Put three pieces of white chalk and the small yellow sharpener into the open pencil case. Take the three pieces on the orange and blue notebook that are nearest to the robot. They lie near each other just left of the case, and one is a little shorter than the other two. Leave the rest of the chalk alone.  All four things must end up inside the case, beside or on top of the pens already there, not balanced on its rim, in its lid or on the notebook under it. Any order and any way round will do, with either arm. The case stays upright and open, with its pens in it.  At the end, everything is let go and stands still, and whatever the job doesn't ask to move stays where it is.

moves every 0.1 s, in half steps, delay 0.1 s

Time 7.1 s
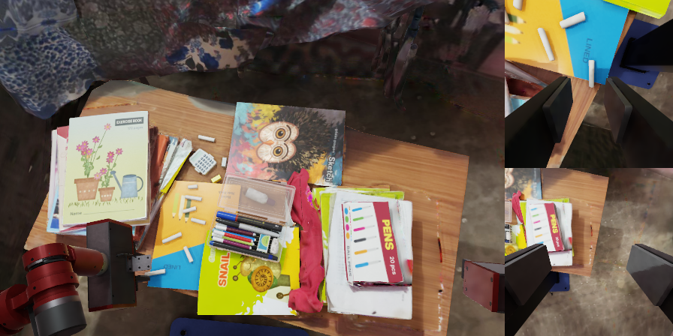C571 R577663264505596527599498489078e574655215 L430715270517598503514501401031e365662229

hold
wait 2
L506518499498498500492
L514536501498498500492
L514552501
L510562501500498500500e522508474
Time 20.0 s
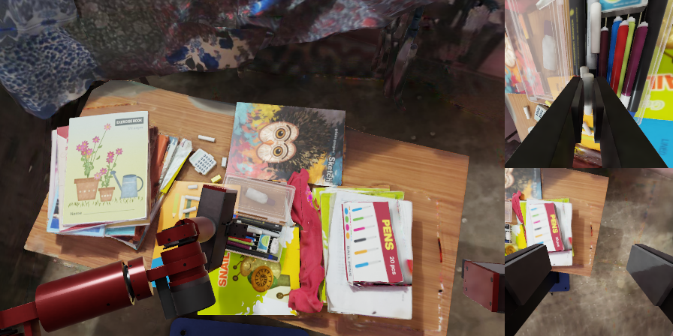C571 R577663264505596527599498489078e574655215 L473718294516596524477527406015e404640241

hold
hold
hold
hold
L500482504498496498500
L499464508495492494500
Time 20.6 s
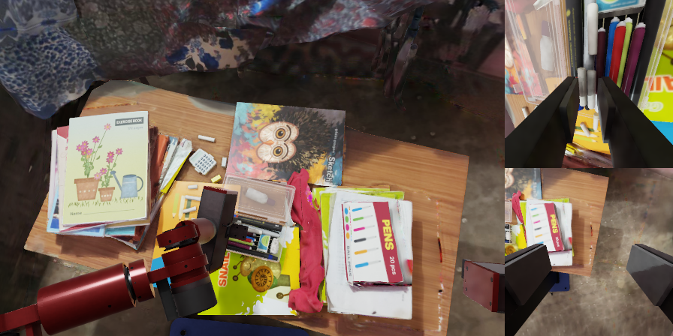C571 R577663264505596527599498489078e574655215 L473717294516596524478527406017e404641241

L491470531490470483500
L483484550483450473500
L478494558485442469528
L478502562489440467528
L476510561493438465513
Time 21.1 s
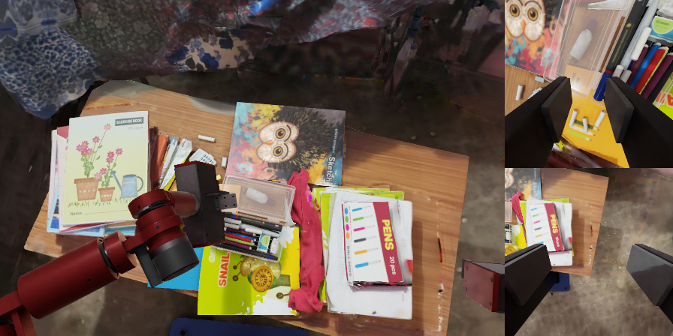C571 R577663264505596527599498489078e574655215 L469713306530592523526515405045e399643242

L476512559497438464500e461530492
L475516555503438466500e464532483
L473516557507440469500
L482516538506456477500
L488512523505470485500
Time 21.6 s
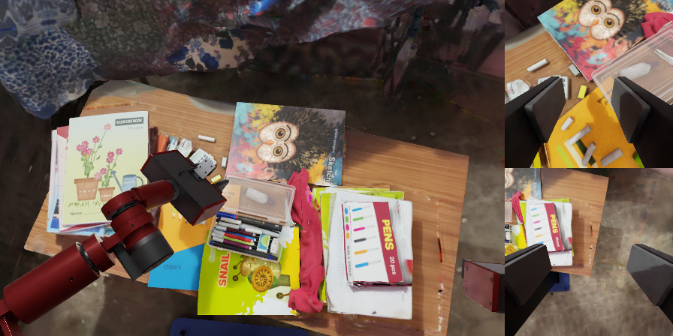C571 R577663264505596527599498489078e574655215 L464715320539581544572503431045e393649238

L495506511501486492500
hold
hold
hold
hold
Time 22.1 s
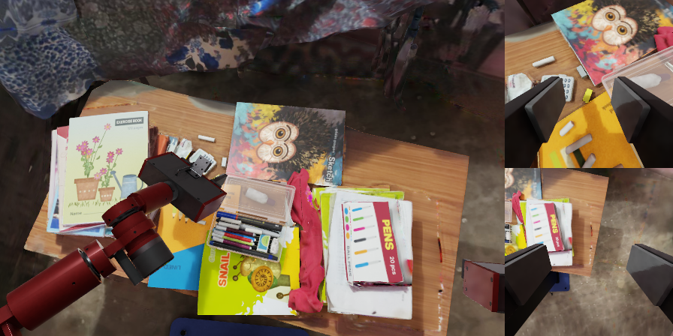C571 R577663264505596527599498489078e574655215 L463716322539579548578499438045e393650236

L502506504502500500460
L505512508502500500460
L507514509500500500472
L507512509500500498492
L505514508
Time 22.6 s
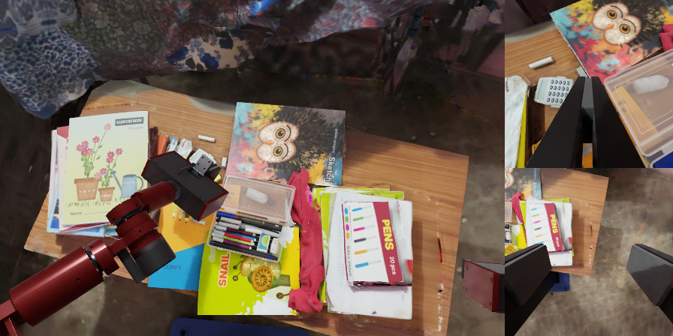C571 R577663264505596527599498489078e574655215 L464719324539578549578500438000e394648238

L502516504
L502516502e493494515
L500516500e493494515
L496516502
L500514502
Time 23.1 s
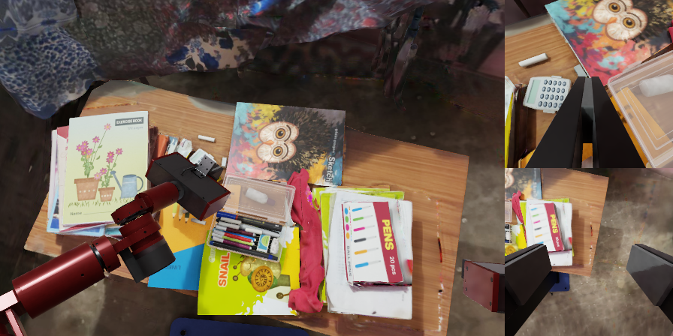C571 R577663264505596527599498489078e574655215 L465723325539578549578499438000e394646242

L500510500
L500510500
L500510500
L502508500
L502506500
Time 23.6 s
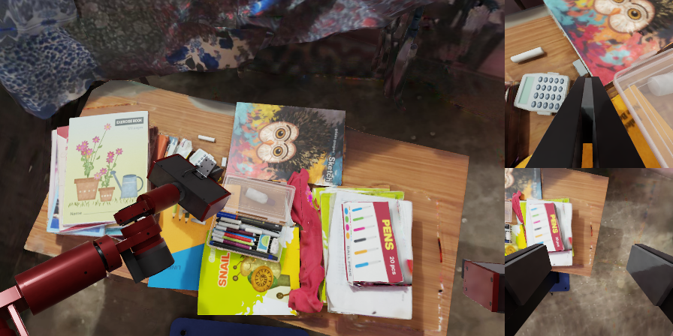C571 R577663264505596527599498489078e574655215 L465726325539578549578499438000e395644243

L500506500
L500506500e493498509
L500506498e493498509
L496506498
L496504498
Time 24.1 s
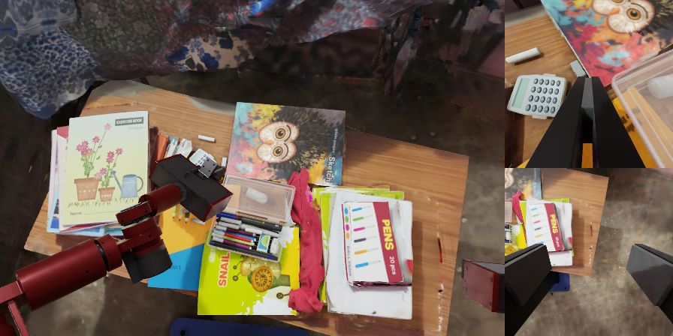C571 R577663264505596527599498489078e574655215 L466726325540577549578499438000e395643245

L496504498
L496504498
L498504498
L498504498
L496504498
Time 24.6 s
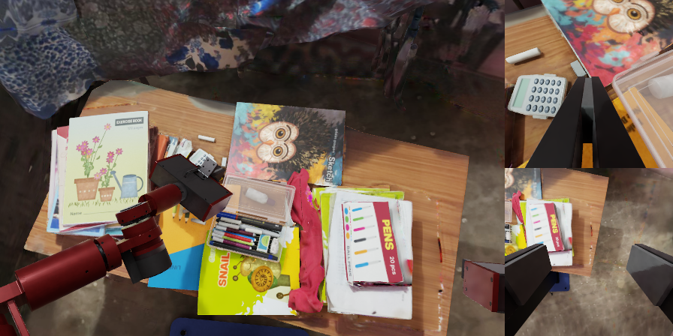C571 R577663264505596527599498489078e574655215 L466726325540577549578499438000e395643245

L496504498
L498504498
L498504498
L498504498
L498504498
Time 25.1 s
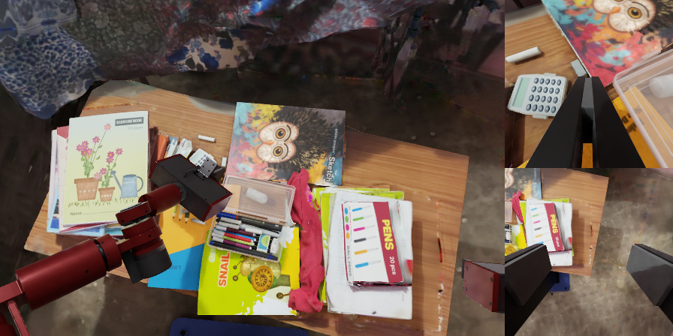C571 R577663264505596527599498489078e574655215 L465727325540578549578499438000e395643245

hold
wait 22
L498502500
L495502507
L491502511
L495492509502502500500
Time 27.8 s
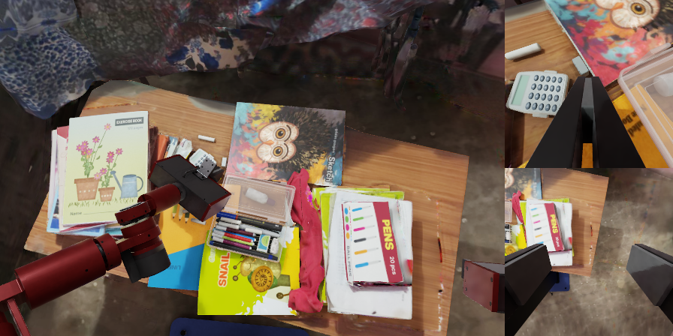C571 R577663264505596527599498489078e574655215 L464728326540578549578499438000e393643246

L498486504504504498500
L502490498505524489515
L504492496508544483515
L494496503505526489509
L489498507
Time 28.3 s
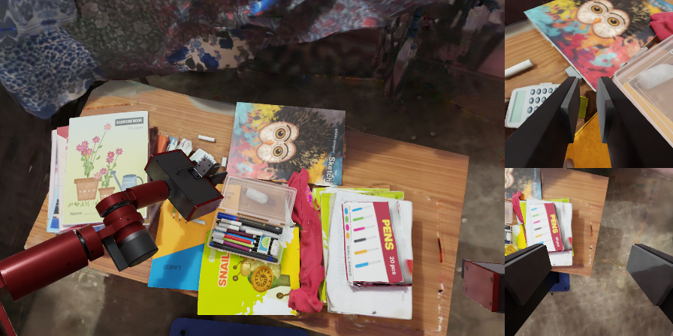C571 R577663264505596527599498489078e574655215 L465725325555572542565495424016e387645248

hold
hold
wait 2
L500504500
L500508498
L500510498
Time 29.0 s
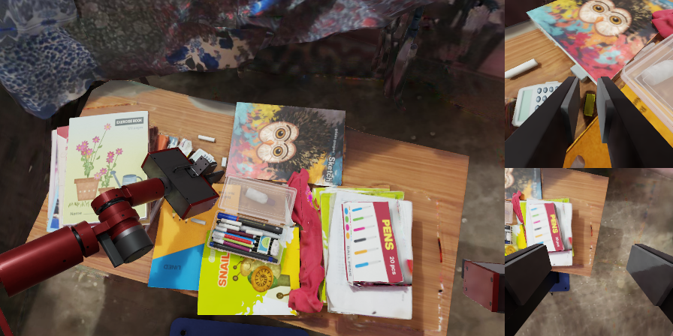C571 R577663264505596527599498489078e574655215 L464726326555572542564496423016e386644249

L500512500
L502512500
L502508500
L502504500502500502492
L502500502502500502492
